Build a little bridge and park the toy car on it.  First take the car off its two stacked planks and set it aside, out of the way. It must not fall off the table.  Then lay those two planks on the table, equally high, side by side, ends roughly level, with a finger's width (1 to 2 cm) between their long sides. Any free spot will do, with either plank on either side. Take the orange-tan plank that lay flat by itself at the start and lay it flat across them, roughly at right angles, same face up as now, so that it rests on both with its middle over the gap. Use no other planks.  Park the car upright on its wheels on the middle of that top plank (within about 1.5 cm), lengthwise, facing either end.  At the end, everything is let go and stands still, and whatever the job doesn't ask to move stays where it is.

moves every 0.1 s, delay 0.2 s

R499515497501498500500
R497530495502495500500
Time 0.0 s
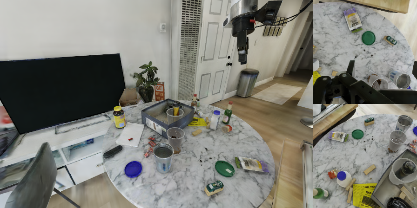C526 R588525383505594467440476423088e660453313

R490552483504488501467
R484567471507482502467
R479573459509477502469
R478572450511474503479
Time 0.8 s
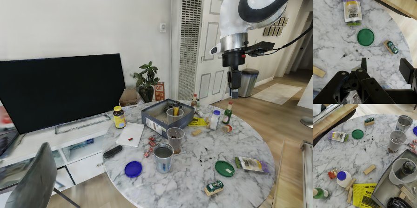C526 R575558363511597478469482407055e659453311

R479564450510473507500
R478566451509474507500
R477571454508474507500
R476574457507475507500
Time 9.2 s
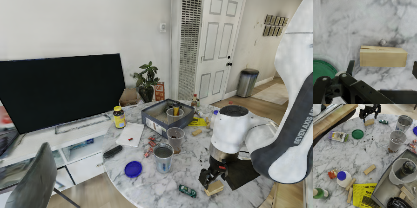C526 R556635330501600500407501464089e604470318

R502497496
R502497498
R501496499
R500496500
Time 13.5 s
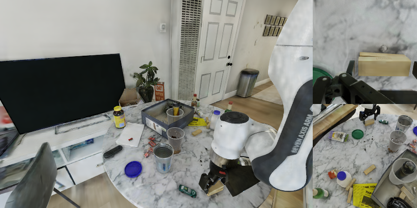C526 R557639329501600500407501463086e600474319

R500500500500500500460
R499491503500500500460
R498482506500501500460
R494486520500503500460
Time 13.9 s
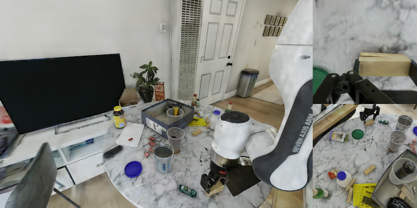C526 R557639329501600500407501463074e601473319

R492493531499504499490
R493507529499503498490
R494519523499503498490
R495525512
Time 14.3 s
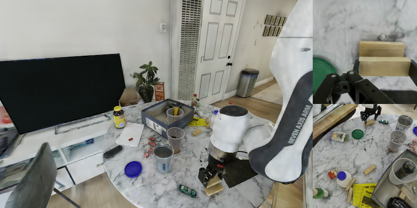C526 R555636336499600501406499466074e603472321

R495529503
R494525498
R493519498
R493514499
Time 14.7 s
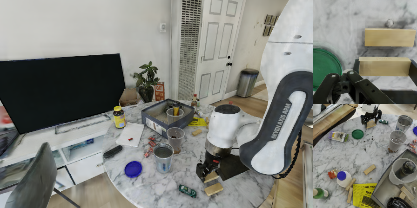C526 R555639339500600500405500468074e601474324

R493511500
R493509501
R493509501
R495509501
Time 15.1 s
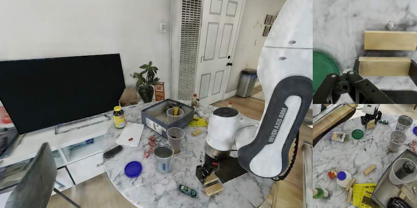C526 R555641338501600500405501467074e599476324

R496508500
R498505500
hold
hold
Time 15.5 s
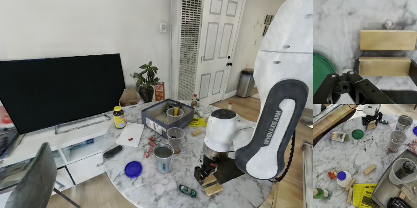C526 R554643339500600500405500468074e597477324

hold
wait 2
R501499500500499500515
R501499500500500500515
R501486504500499500515
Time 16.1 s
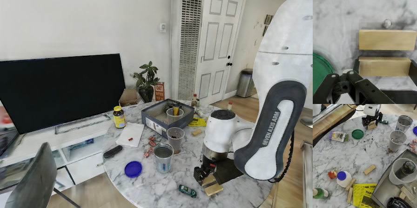C526 R553643339500600500405500468074e597477324

R502473507500499500509
R506464533500496500500
R511458556500494499500
R519462577499492498500
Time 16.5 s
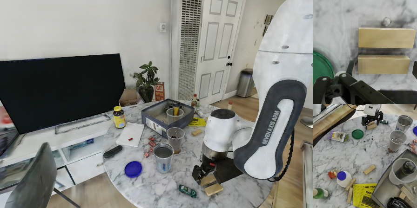C526 R552641341499600501406499466089e599476326

R523469588499491498500
R523478591499490498500
R521485590499490497500
R518491588499490497500
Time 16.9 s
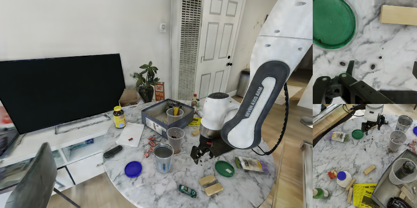C526 R556633366498600501408499460089e606472335

R516496586499489497500
R514503586499489497500
R513509586499489497500
R511514578498490497500
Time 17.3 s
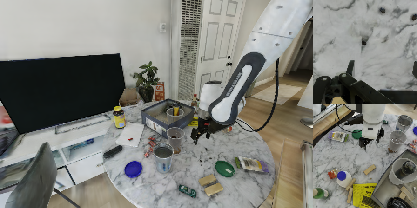C526 R562631394498600501412499452089e611474347

R508517571498491497500
R505520552498492497500
R502521537499493497500
R499516519499495497500
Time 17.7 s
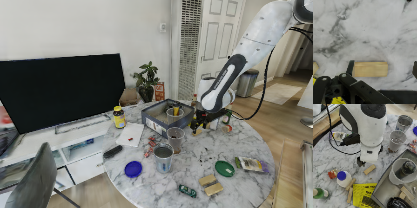C526 R566634416498600501416499446089e612480357

R498509507498496497500
R498503501498497497500
R500498500499498497500
R502496500499498497500
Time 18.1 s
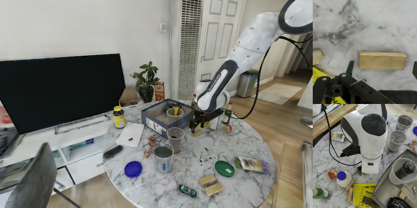C526 R565639421498600501418499443089e611485362

R503496500499498497500
R504497500
R503497500
R503497500
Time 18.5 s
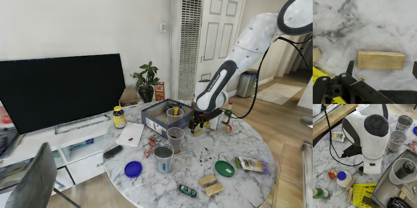C526 R565639421500600500419500441089e610485362

R502497499
R501498499
R501498499
R501497499
